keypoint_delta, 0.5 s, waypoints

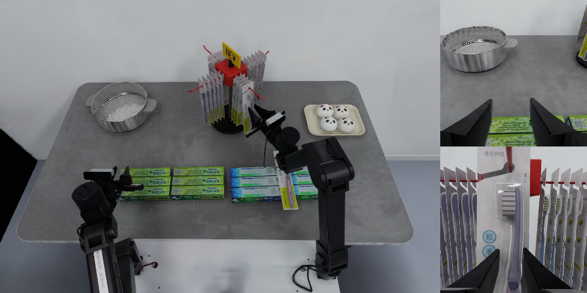R 104 732 660, -57 -22 79, 81 0 59, 21. L -317 710 397, 2 35 94, 100 0 -2, 33. Camera 918, -2 83 56, 100 2 0

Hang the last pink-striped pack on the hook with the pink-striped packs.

R500501500488501492512501509 L500500500504501500495501500
